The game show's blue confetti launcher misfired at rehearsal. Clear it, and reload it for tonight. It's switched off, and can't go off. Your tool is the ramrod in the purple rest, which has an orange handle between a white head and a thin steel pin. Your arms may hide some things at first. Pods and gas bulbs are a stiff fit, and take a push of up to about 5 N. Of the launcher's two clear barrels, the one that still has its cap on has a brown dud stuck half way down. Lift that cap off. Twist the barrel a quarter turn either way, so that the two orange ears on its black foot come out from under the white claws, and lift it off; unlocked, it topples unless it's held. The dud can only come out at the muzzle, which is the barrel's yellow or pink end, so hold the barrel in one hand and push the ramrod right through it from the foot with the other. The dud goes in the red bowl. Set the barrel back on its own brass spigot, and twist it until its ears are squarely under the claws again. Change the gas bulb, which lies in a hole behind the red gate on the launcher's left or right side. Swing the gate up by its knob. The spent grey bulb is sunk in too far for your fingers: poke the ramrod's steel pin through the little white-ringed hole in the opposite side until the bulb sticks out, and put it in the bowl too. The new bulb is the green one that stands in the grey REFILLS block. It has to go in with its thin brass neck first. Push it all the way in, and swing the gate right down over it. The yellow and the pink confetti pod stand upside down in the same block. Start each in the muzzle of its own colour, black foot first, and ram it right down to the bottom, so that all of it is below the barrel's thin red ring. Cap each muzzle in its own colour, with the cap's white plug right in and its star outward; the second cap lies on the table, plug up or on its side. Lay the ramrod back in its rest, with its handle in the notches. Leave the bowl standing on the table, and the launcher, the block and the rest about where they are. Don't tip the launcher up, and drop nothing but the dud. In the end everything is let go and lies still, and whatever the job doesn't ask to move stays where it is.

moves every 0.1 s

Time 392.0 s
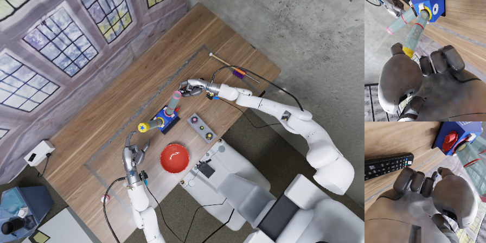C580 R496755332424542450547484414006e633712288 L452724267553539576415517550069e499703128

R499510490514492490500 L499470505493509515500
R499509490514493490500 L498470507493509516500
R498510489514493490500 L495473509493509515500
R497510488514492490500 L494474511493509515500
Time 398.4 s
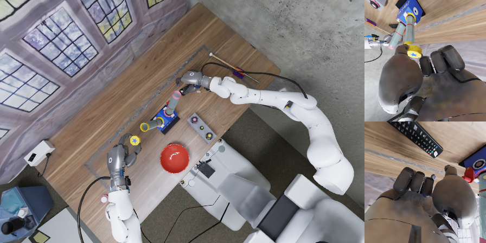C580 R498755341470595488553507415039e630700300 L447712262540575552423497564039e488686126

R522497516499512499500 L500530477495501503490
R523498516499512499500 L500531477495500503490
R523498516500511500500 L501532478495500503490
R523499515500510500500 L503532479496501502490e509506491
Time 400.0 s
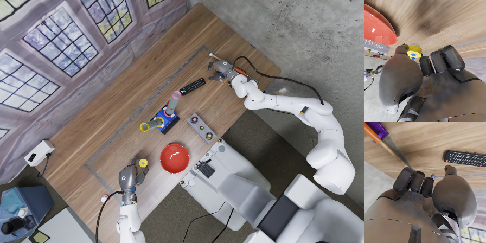C580 R541758365471596505495503400039e647701294 L449752235531589534429499570039e497689116

R529504507499509499500 L508534484497501500490e508512499
R529503507499509500500 L509534485497501499490e508513500
R529503506500509500500 L509531486497501499490
R529505505500509499500 L506527488
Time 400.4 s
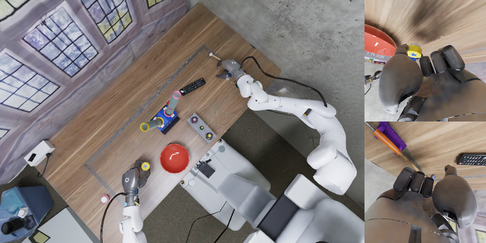C580 R553759369473596508483503402039e650702291 L450762230530590530430500571039e498693116

R529506504499508499500 L507526490
R529505503499508500500 L507524493
R530504503500509500500 L506521495499501499490
R529505502500509500500 L505517497
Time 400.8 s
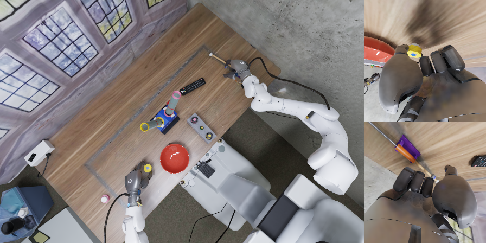C580 R565761371474596511471503404039e654703288 L452770228531591529430501572039e499695117

R529506502500508499500 L502512499
R530506502500508499500 L502510500
R530505501499508500500e507509486 L503510500
R528505501499508500500e506509486 L503509500
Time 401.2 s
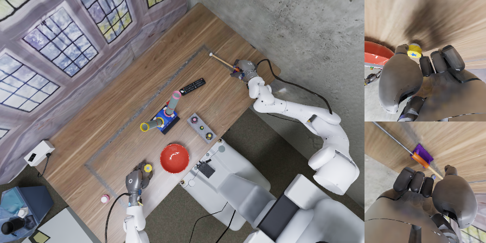C580 R577763372477596514460504408039e656705284 L452773228531591529430501572039e499697119

R528506501499508500500 L502508500
R524505501500506499500 L502505501
R521503502500506499500 L502503501
R512502501500503500500 L502503501
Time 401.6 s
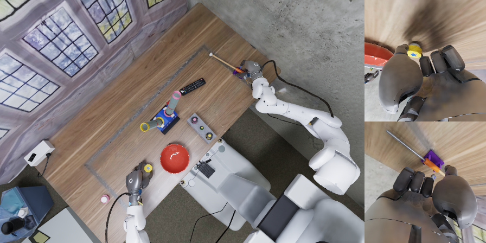C580 R585764373479597515453503412039e658707281 L452774228531591529430501572039e499698119

R510501501500503500500 L503503500
R511502501500503500500 L503502500
R508501501 L503502500
R508501501500502500500e499506493 L503502500
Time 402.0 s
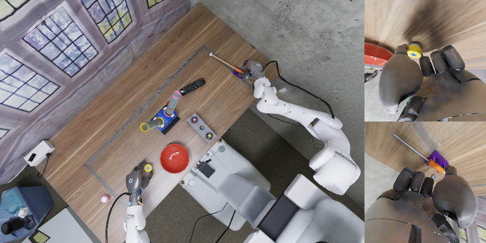C580 R589765373479597516450504413039e659707280 L452774228531591529430501572039e499698119

R507501501500502500500e498507493 L503502500
R506504498 L502502500
R506502499500502500500
R507501501
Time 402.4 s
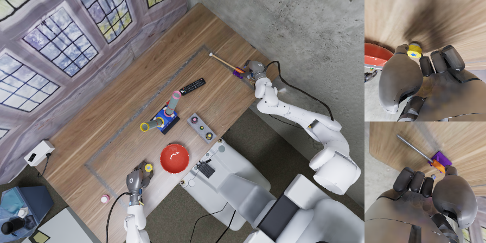C580 R591765373480597516448504415039e659709278 L452775228531591529430501572039e500698120

R506501500500502500500
R506501501
R503501500
Re497504497
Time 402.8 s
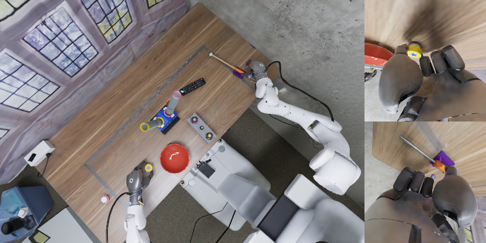C580 R593765374480597517447504415039e659709277 L452775228531591529430501572039e500698120

Re497504497
R500502499
hold
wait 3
R498506502500501500500 L500500499499500500530
